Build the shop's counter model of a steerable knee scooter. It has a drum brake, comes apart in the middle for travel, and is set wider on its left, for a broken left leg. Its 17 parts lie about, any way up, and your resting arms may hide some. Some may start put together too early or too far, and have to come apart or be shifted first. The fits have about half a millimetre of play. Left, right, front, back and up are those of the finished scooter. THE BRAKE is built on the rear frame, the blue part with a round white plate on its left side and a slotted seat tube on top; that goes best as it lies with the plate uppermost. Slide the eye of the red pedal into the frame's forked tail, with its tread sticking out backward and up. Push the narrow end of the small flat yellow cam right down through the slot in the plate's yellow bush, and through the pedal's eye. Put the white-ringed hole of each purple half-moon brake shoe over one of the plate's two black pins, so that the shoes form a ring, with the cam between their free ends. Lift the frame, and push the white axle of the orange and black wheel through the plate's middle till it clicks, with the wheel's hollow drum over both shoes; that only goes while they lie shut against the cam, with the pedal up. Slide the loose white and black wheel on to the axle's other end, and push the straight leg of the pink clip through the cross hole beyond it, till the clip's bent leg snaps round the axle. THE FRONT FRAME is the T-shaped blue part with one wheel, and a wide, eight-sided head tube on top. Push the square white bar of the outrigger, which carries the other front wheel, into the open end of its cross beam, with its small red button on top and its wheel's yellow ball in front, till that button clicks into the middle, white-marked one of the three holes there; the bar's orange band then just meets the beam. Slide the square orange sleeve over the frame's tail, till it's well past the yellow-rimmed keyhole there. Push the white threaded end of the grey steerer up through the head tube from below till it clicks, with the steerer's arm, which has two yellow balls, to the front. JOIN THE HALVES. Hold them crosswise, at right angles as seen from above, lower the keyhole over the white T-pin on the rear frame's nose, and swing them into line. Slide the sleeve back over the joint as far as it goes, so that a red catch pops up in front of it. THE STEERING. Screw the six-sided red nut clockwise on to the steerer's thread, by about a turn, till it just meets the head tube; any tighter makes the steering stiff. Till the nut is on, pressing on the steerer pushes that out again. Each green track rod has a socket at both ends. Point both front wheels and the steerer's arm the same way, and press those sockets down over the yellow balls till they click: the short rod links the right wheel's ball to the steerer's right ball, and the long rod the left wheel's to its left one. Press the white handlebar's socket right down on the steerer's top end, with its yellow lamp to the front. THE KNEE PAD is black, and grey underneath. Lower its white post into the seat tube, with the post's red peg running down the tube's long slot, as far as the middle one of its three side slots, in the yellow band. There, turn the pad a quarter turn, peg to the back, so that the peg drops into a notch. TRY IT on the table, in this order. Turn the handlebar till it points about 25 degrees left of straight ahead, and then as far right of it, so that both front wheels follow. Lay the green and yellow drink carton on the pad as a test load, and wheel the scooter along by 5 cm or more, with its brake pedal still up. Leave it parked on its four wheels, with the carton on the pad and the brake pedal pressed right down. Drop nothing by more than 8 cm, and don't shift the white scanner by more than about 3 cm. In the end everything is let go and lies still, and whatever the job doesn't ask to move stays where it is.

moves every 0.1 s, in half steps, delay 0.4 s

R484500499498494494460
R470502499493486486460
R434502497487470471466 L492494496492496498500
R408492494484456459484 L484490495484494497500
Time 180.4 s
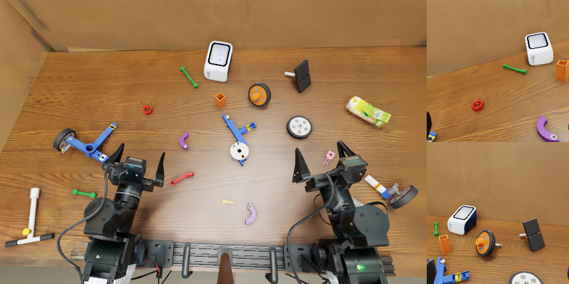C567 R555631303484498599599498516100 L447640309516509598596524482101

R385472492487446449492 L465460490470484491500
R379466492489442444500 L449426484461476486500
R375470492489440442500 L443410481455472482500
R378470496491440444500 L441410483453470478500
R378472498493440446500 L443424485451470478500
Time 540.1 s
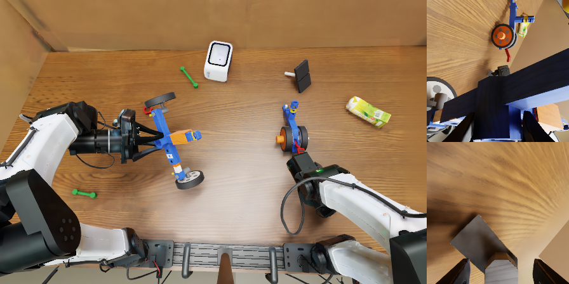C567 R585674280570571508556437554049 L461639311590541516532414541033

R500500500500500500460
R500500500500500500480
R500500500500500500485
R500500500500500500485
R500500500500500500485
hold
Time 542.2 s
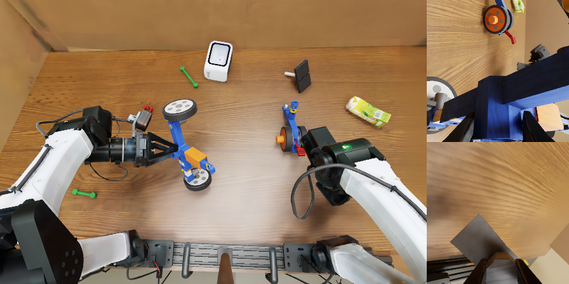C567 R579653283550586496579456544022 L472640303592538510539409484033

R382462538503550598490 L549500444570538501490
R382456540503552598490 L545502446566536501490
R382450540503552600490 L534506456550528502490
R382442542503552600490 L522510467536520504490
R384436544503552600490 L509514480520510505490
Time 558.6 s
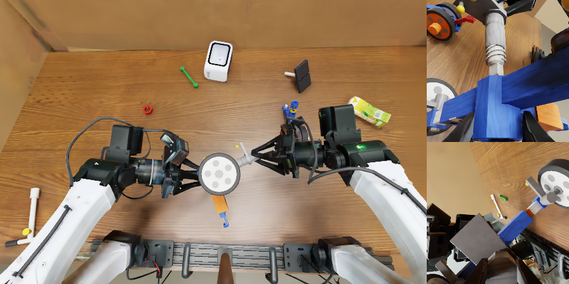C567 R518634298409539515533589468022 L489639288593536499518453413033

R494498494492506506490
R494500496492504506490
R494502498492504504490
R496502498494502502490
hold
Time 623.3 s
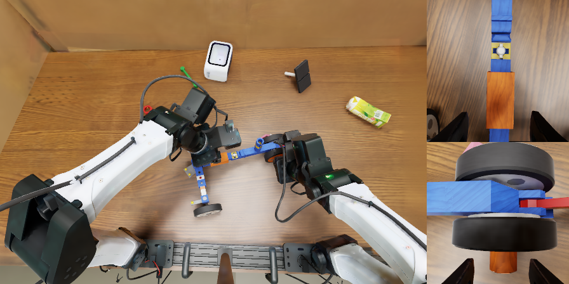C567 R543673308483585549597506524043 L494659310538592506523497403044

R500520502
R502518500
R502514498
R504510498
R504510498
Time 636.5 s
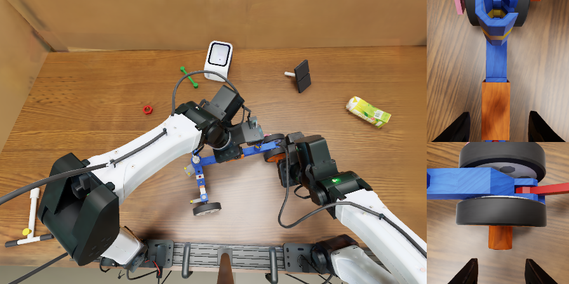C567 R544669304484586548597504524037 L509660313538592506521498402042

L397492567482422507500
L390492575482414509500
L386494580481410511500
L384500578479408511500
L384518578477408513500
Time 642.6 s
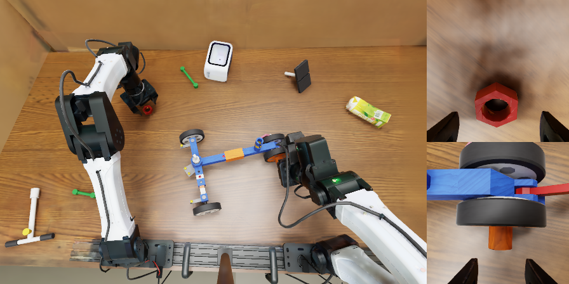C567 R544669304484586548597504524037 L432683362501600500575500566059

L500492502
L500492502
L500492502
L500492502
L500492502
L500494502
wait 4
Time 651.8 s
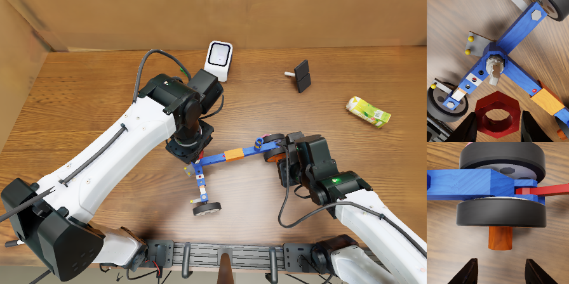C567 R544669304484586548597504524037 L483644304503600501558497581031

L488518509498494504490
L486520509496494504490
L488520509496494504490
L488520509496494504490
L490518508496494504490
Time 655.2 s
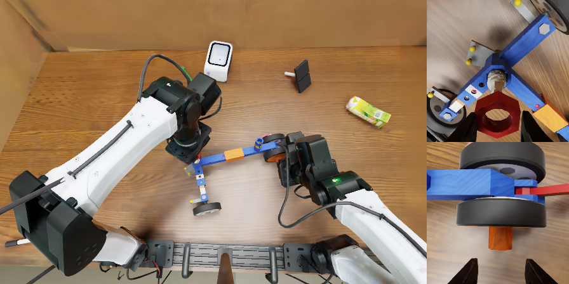C567 R544668304484586548597504524037 L481648305500600500555499584031

hold
L498506500
L500510500
L500512500
L500512500
L500514498
L500516498
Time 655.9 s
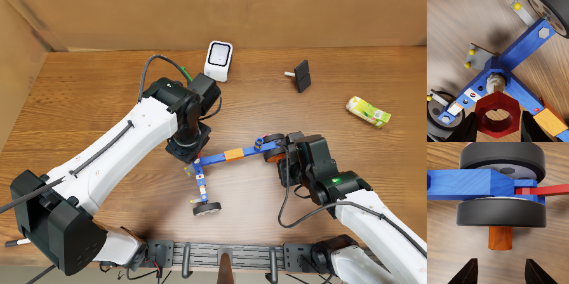C567 R544668304484586548597504524037 L480649306499600501554499584031

L500516498
L500514498
L500514498
L500514500
L500514500
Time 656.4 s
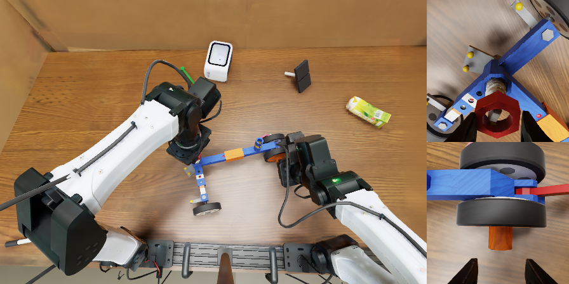C567 R544668304484586548597504524037 L480652306500600501554499584031

L500514498
L498508498
L498504498
hold
hold
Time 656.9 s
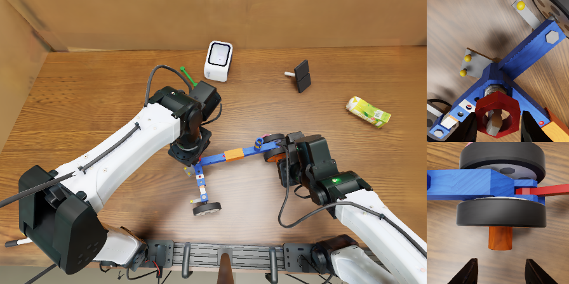C567 R544668304484586548597504524037 L480655306499600501554499584031

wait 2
L500500500500500500514
L500500500500500500514
L500500500500500500511
L500500500
hold
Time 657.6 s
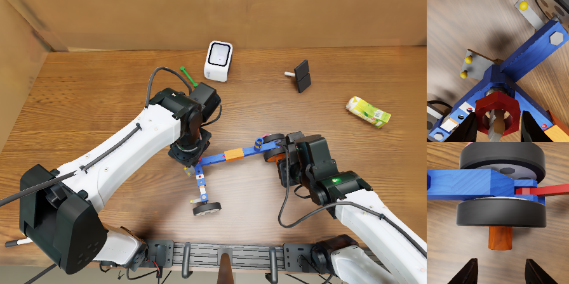C567 R544668304484586548597504524037 L480656305499600501554500584033

hold
hold
L500500498
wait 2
L502508500
L502514500
L500518498
L500518496
L500518496
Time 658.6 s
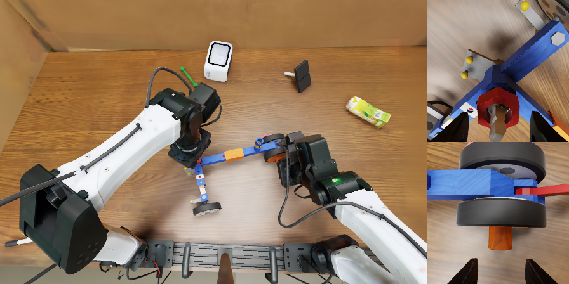C567 R544668304484586548597504524037 L480656306499600501554499584044

L500518498
L500518498
L500514498
L500508498
L500504498498500500490
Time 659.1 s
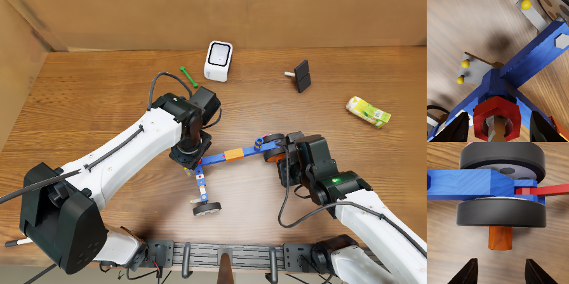C567 R544668304484586548597504524037 L480660305500600502554499584044

L500504498500500500490
L500502498500500500495
hold
hold
hold
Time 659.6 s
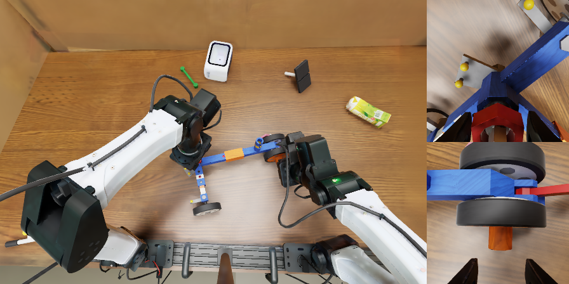C567 R544668304484586548597504524037 L480661305500600501554499584035

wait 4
L500500500500546500500
L500500500500592500500
L500500500500630502500
L500500500500648502500
L500500500500658502500
L500500502498664502500
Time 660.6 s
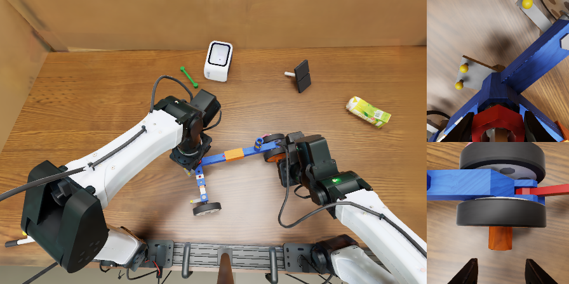C567 R544668304484586548597504524037 L480661305500600501566499576035

L500500502498666502500
L502500502498666500500
L502498504500666500500
L502496504500668500500
L502496504500668500500
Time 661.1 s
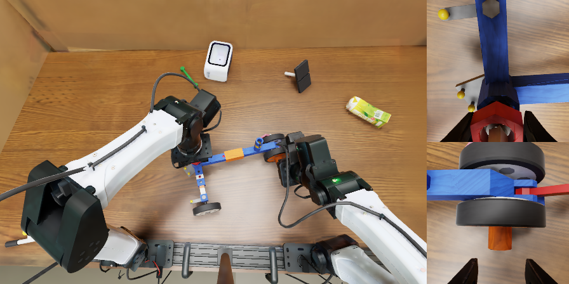C567 R544668304484586548597504524037 L479662305500600500600500494035

L504496504500668500500
L504496504498668500500
L506496504498668500500
L506496504498668498500
L508496504498668498500
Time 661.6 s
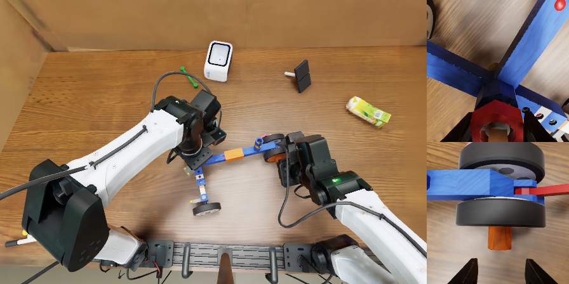C567 R544668304484586548597504524037 L478662306499600498550499413035

L508496504498668498500
L510496504498668498500
L510496502498624498500
L510496502498578498500
L508496502500542496500
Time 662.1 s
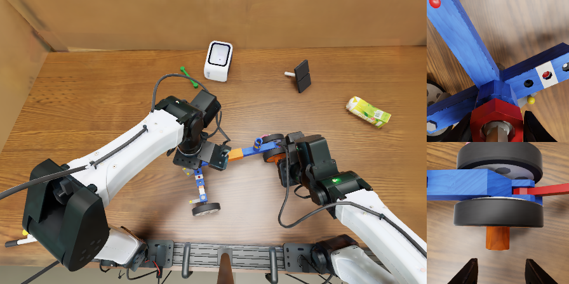C567 R544668304484586548597504524037 L478662307497600498455497411035

L508496504500522496500
L508496502498514496500
L510496502500510496500
L510496502500506496500
L510496502
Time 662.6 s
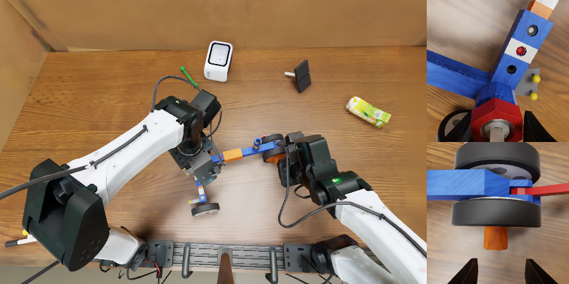C567 R544668304484586548597504524037 L478662307496600499418496443035

L508496502
L508496502
L506496502
L504498502
hold
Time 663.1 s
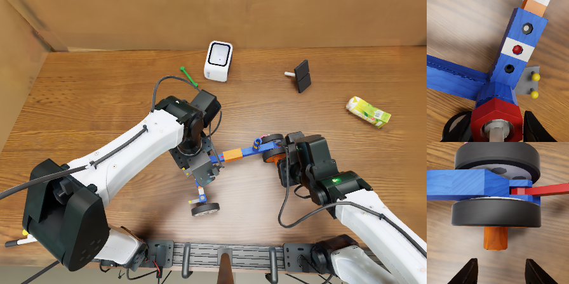C567 R544668304484586548597504524037 L479662307496600498415496447035

hold
hold
hold
L500500500500500500510
L500500500500500500510
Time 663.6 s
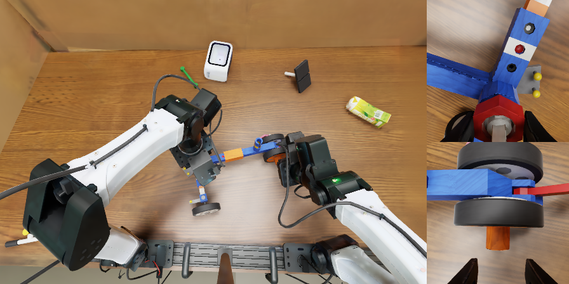C567 R544668304484586548597504524037 L479661308497600498415497447035

L500500500500500500505
hold
hold
hold
L502500498
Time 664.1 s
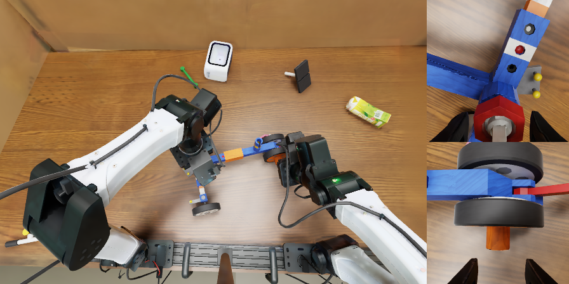C567 R544668304484586548597504524037 L479661308498600498415497447044

L504498496
L504498498500456500500
L504498498500410500500
L504500498500374500500
L502500498500356500500
L502500498500346500500
L502500498500342500500
L502500498500340500500
L502500498500338500500
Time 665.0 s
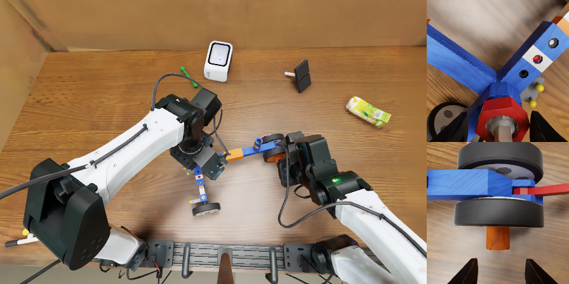C567 R544668304484586548597504524037 L479661308498600498450497413044

L502500498500338500500
L500500500500338500500
L500500500500336500500
L498500500500336500500
L498500500500336500500
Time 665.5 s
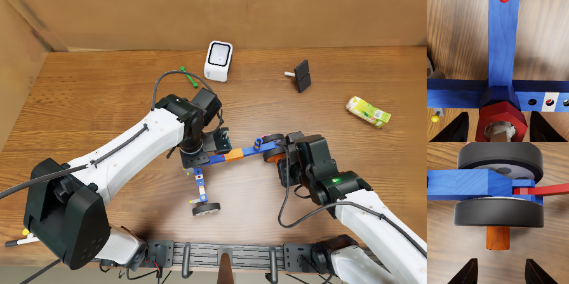C567 R544668304484586548597504524037 L479661307500600498542498409044

L498500500500336502500
L496500498500336502500
L496500500500336502500
L496500500502382502500
L494500500502426502500
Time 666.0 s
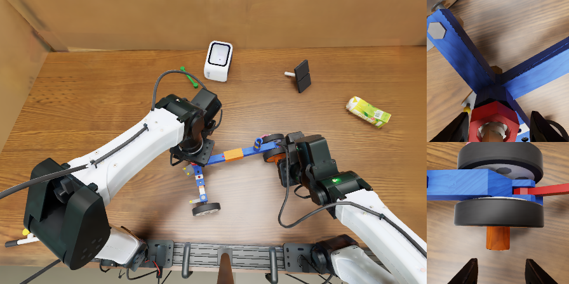C567 R544668304484586548597504524037 L480661306501600499599499485044

L494500498502462502490
L494500498502480502490
L494500498502490502495
L494500498502494502500
L494500498
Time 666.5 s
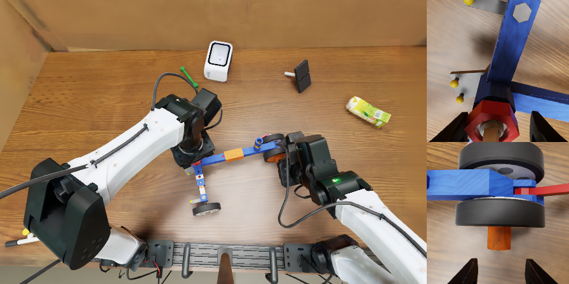C567 R544668304484586548597504524037 L480661305501600500587500549039

L496500498
L496500498
L496500498
L496500498
L496500498
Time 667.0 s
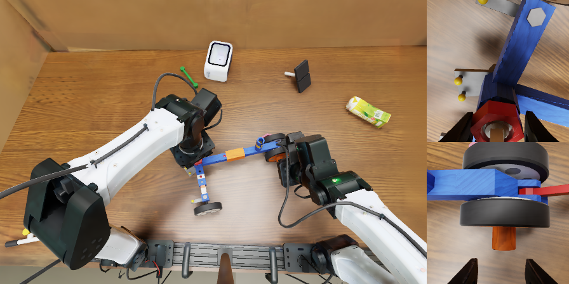C567 R544668304484586548597504524037 L480661305501600500584500554036

L496500498
hold
hold
hold
hold
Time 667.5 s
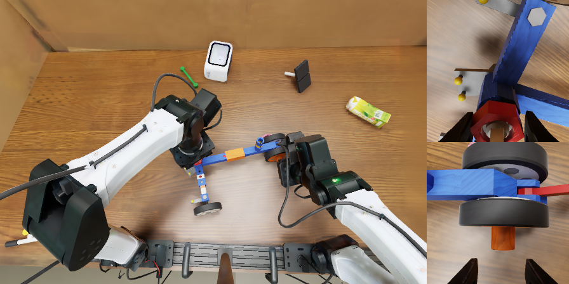C567 R544668304484586548597504524037 L480661305501600500584499554036

L500500500500546502500
L500500500500592502500
L500500500500628502500
L500500500498646502500
L502500500498654500500
L502500500498660500500
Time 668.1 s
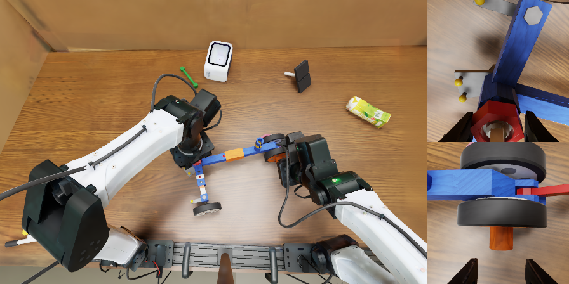C567 R544668304484586548597504524037 L480661305500600500592500540036

L502500500498662500500
L502500502498662500500
L502500502498664500500
L504500502498664500500
L504500502498664500500
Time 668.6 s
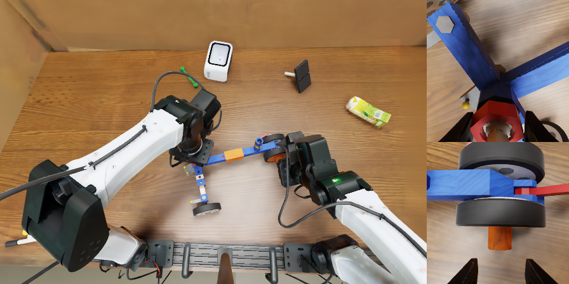C567 R544668304484586548597504524037 L479661305500600499588499452036

L504500502498664500500
L504500502498664500500
L506500502498664500500
L506500502498664500500
L506500502498664500500
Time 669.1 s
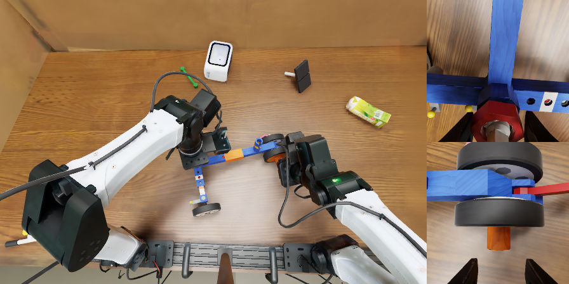C567 R544668304484586548597504524037 L478661306499600498509498400036

L506500502498618500500
L506500502498574500500
L508500500498538500500
L508500500498520498500
L508500500498512498500
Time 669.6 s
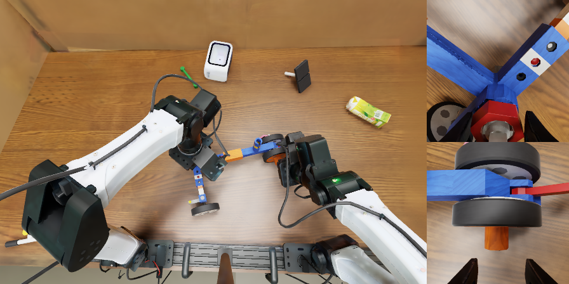C567 R544668304484586548597504524037 L479661307497600498425497434036

L508500500498508498500
L508500500
L508500500
L508500502
L506500502
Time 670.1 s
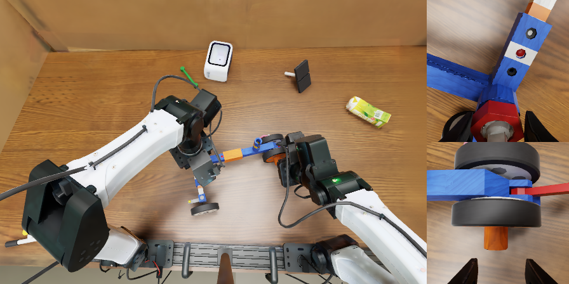C567 R544668304484586548597504524037 L479661307496600499416496447036

L506498502
L506498502
L506498504
L504498502
L502498502
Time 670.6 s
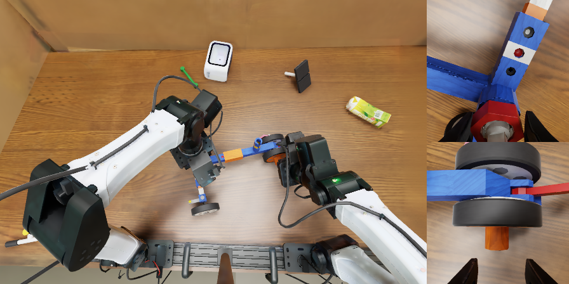C567 R544668304484586548597504524037 L479662307496600498415496448036

hold
hold
hold
hold
L500498500500500500508
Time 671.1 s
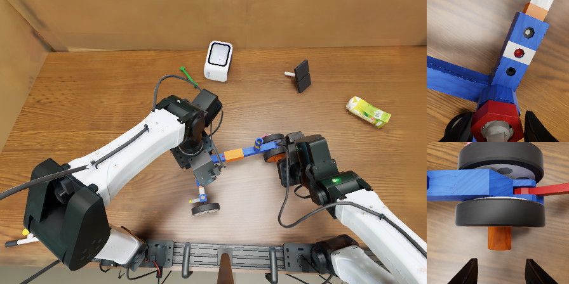C567 R544668304484586548597504524037 L480662307497600498415497448036

L500498500500500500508
L500500500500500500505
L496504498
L496504498
L496504496
L498502498
hold
L498502500500460502500
L498502498500420502500
L498502498500388502500
L498502500500372502500
L498502500500366502500
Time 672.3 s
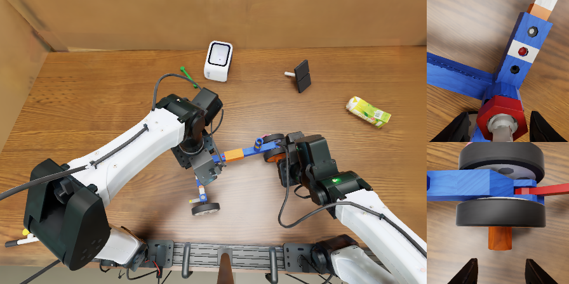C567 R544668304484586548597504524037 L480661308498600498416498445044

L498502500500362502500
L498502500500358502500
L498502500500358502500
L498502500500396502500
L498502502500436502500
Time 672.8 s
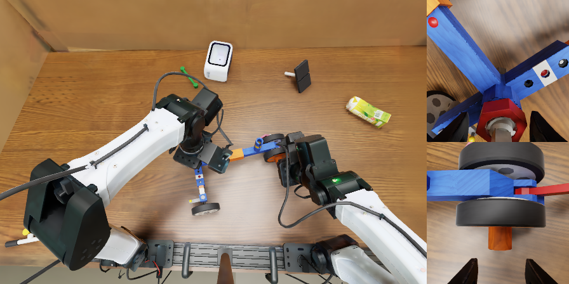C567 R544668304484586548597504524037 L480661307500600498473498404044

L496502502500466502490
L496502502500482502490
L496502502500490502495
L496502502500494502500
L496502502
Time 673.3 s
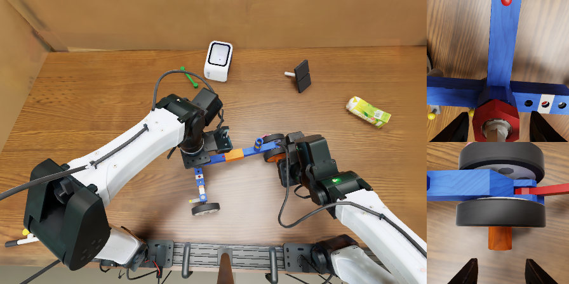C567 R544668304484586548597504524037 L480661306500600498530498405039

L496502502
hold
hold
hold
hold
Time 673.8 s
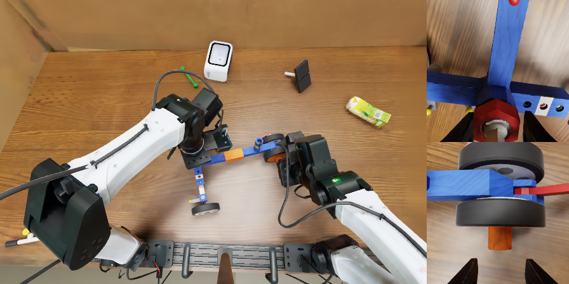C567 R544668304484586548597504524037 L479661306500600498535498406034

L498500500500538502500
L500500500500576502500
L500500502500570500500
L500498502500548500500
L502498502502526500500
L502498504502514500500
L502498502502508500500
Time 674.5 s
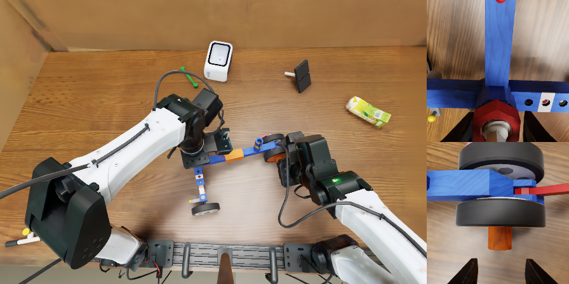C567 R544668304484586548597504524037 L479662307499600497514497401034

L502498502500506500500
hold
hold
hold
hold
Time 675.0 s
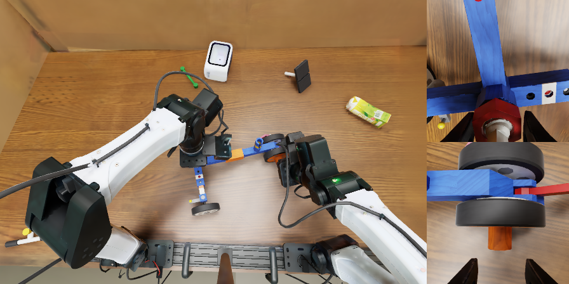C567 R544668304484586548597504524037 L479662307498600497504497400034

L500498500500500498510
L500498500500500498510
L500498500500500498505
hold
hold
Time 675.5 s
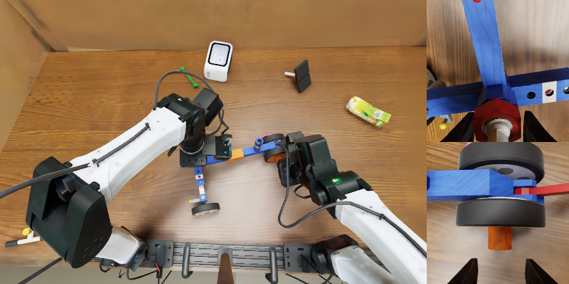C567 R544668304484586548597504524037 L479661307498600497503497400039

hold
L502488498
L502476498
L502460500
L504452502
L504462504
L506476504504500496500
L502486500
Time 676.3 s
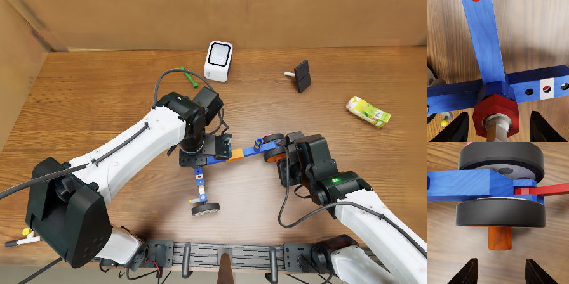C567 R544668304484586548597504524037 L479659307498600496502496400044

L502490498
L502490498
L502490498
L502490500
L500492500
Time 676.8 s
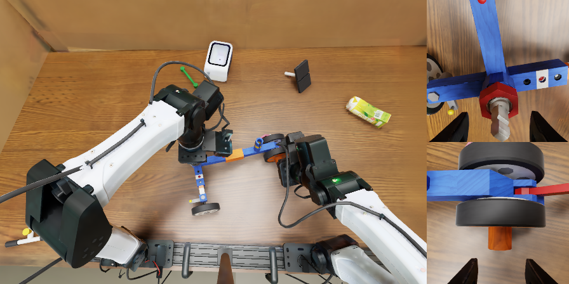C567 R544668304484586548597504524037 L479655307498600497502497400044

L502494500
hold
hold
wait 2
L498504500502498500495
L496508500502500500495
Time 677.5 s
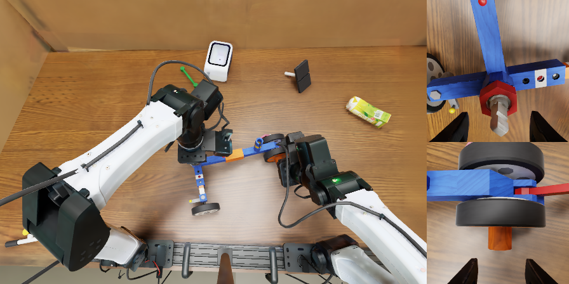C567 R544668304484586548597504524037 L480654307499600497502497400044

L494508496500542500490
L494510496498586502491
L494514494498620504495
L496514494498638504500
L496514494498604504500
L494514494498564502500
L494514494498532502495
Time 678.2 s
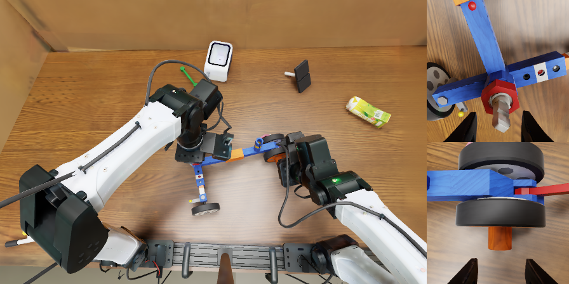C567 R544668304484586548597504524037 L480654308499600499473498404031

L494514494496516502495
L494514492496510502490
L496514492496506502490
L496514492496502502490
L498510494498500502491
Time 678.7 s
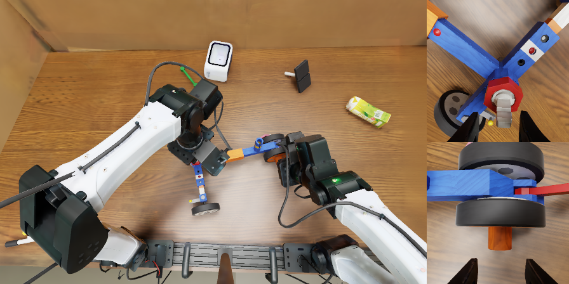C567 R544668304484586548597504524037 L480654308499600499436498423026

L498506496498500502493
L500504498498498502494
L498504498498498502495
L498504500500498500495
L498504500500498500505
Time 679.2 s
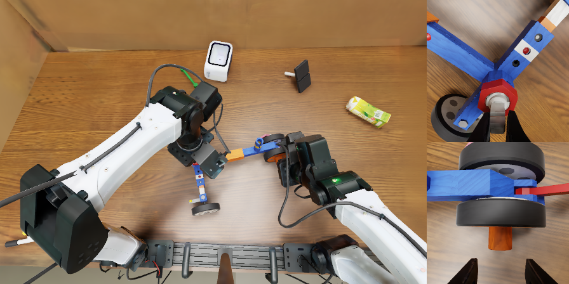C567 R544668304484586548597504524037 L480655307498600498433497425011

L500504498
hold
hold
hold
L498502500498490502500
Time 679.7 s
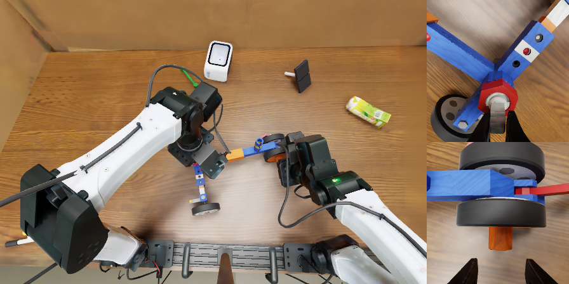C567 R544668304484586548597504524037 L480655307498600498433497425011

L498502500498482502500
L498500500500462500500
L500500500500444500500
L500502498498430500500
L500502498498422502500
L500502498498418502500
L500502498498416500500
